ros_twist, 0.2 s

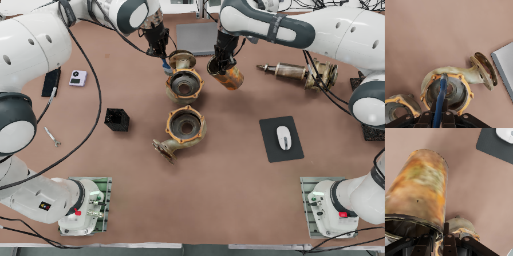R 469 -67 246, -34 7 -94, -88 -39 29, 14. L 522 165 281, -2 -10 -100, 90 -44 2, 10. Camera -40 36 1035, 32 2 -95, 0 -100 -2

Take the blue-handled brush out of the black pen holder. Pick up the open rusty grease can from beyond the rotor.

right_twist: {linear: {x: 0.000, y: 0.000, z: 0.000}, angular: {x: 0.00, y: 0.00, z: 0.00}}
right_gripper: {position: 0.000}
left_twist: {linear: {x: -0.011, y: -0.007, z: -0.056}, angular: {x: 0.00, y: 0.00, z: 0.00}}
left_gripper: {position: 0.000}
